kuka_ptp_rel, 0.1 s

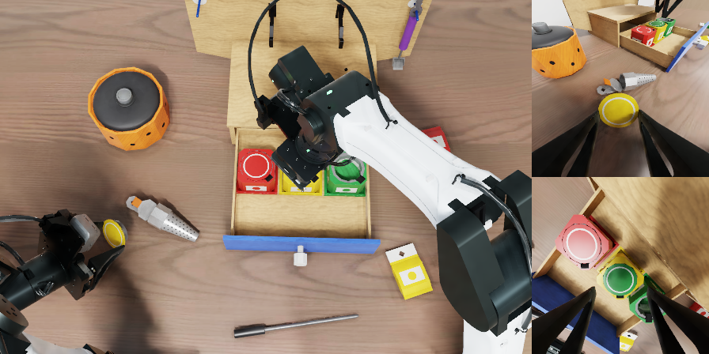R joints 35 115 90 -55 -2 -10, 347 -12 94, 12 12 -99, 69 -72 -1, 66. L joints 49 101 33 -33 59 103, 230 302 50, 60 -62 -50, -72 -70 0, 51. Camera 11 34 915, 35 2 -94, 1 -100 -2

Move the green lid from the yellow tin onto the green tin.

R: PTP_REL {A1 0.07, A2 0.02, A3 -0.72, A4 0.83, A5 0.02, A6 0.06}
R: GRIP(65.5)
L: GRIP(47.2)
